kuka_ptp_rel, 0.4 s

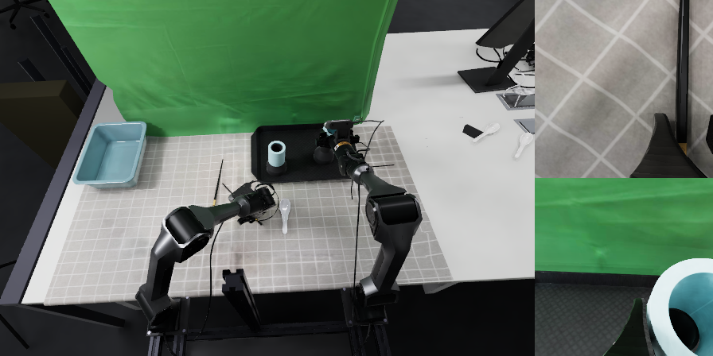R joints 3 105 -66 2 -14 0, 536 -259 189, 93 6 -37, 6 -100 0, 63. L joints -52 119 -81 24 57 -104, 310 37 21, 27 20 -94, 63 -78 1, 30. Camera -146 -21 950, 55 0 -84, -4 -100 -2

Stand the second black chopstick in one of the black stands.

R: PTP_REL {A1 0.02, A2 0.61, A3 -4.27, A4 -0.64, A5 7.64, A6 0.42}
R: GRIP(22.2)
L: PTP_REL {A1 -0.09, A2 0.20, A3 -0.13, A4 0.03, A5 0.02, A6 -0.13}
L: GRIP(29.8)
